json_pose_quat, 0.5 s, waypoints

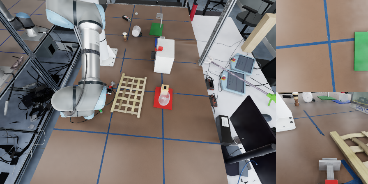R 134 -409 18, 32 78 -54, 93 -38 0, 36. L 526 818 213, -5 1 -100, -11 -99 -1, 88. Camera 422 -1125 1014, -3 57 -82, 100 8 1
{"right": {"position": [0.134, -0.409, 0.018], "rotation": [0.266, -0.729, -0.490, -0.397], "gripper": 0.036}, "left": {"position": [0.526, 0.818, 0.213], "rotation": [0.005, -0.998, 0.056, 0.026], "gripper": 0.088}}

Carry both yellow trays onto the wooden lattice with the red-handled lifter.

{"right": {"position": [0.134, -0.409, 0.017], "rotation": [0.268, -0.727, -0.493, -0.396], "gripper": 0.000}}
